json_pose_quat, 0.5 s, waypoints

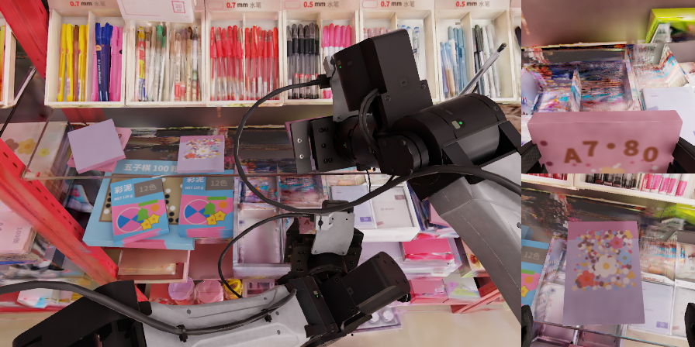R 343 -105 317, 65 12 -75, 20 -98 1, 97. L 283 -101 164, 93 -2 -36, -2 -100 -2, 74. Camera 5 8 712, 57 -2 -82, -2 -100 1
{"right": {"position": [0.343, -0.105, 0.317], "rotation": [0.031, -0.929, -0.095, -0.355], "gripper": 0.097}, "left": {"position": [0.283, -0.101, 0.164], "rotation": [0.000, -0.823, 0.015, -0.567], "gripper": 0.074}}

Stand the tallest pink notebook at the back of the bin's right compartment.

{"right": {"gripper": 0.098}, "left": {"position": [0.291, -0.101, 0.138], "rotation": [-0.009, -0.822, 0.008, -0.569], "gripper": 0.067}}
